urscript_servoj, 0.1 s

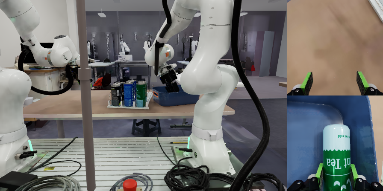R joints 27 -2 -7 -139 -23 112 108, 379 -359 39, -22 -47 -85, -93 -17 34, 53. L joints -21 -17 -1 -158 -1 171 13, 470 223 104, 48 -18 -86, -54 -83 -12, 84. Camera -707 -141 320, 97 -1 -24, -1 -100 -1
servoj([0.4672, -0.0390, -0.1182, -2.4183, -0.3961, 1.9506, 1.8927]) # right
rq_move(95) # right
servoj([-0.3686, -0.2965, -0.0249, -2.7501, -0.0129, 2.9866, 0.2336]) # left
rq_move(0) # left

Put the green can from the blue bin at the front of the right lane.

servoj([0.4671, -0.0433, -0.1177, -2.4111, -0.3954, 1.9376, 1.8889]) # right
rq_move(217) # right
